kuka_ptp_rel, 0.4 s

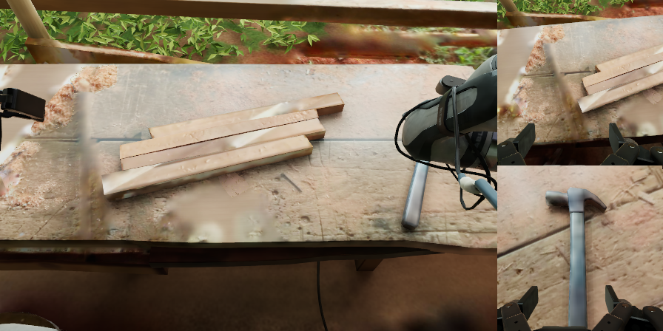R joints -3 11 -10 -143 -1 170 9, 526 -428 103, 26 -9 -96, -35 -94 0, 83. L joints 7 -63 3 -162 -1 127 11, 351 354 395, 47 1 -88, -3 -100 -3, 89. Camera -9 -24 828, 55 3 -84, 5 -100 0

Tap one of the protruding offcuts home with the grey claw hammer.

R: PTP_REL {A1 -2.66, A2 9.97, A3 2.70, A4 4.96, A5 1.19, A6 4.72, A7 -0.85}
R: GRIP(76.0)
L: GRIP(89.2)
